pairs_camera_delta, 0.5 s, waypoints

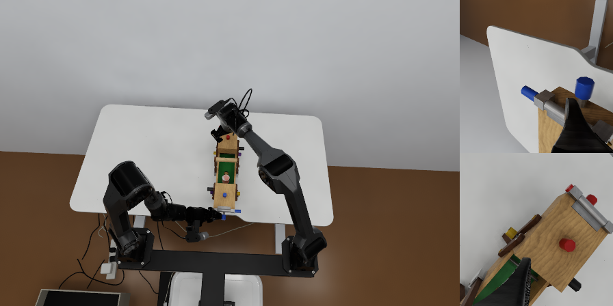R -8 -97 1116, -7 15 99, 77 -61 15, 99. L -58 247 1036, 69 22 69, -72 26 64, 38. Camera 1200, 2 -46 -89

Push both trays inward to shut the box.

R: position x=+0 y=+5 z=+62 rotation rx=-0.6 ry=+9.2 rz=+41.4 grip=+1 | L: position x=+0 y=+0 z=+0 grip=-1
